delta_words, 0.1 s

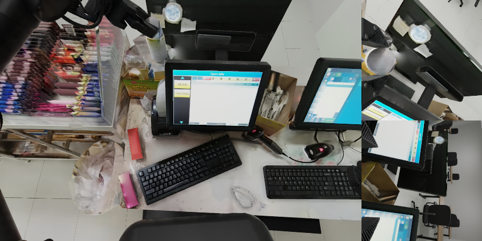R 467 504 91, -32 28 90, 94 1 33, 103. L -87 439 458, 44 80 41, 56 12 -82, 47. Camera 895, 0 94 35, 100 0 0

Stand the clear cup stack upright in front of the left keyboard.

L left 22 up 9 near 20 tipaway 4 cw 2 tipleft 4 close 6
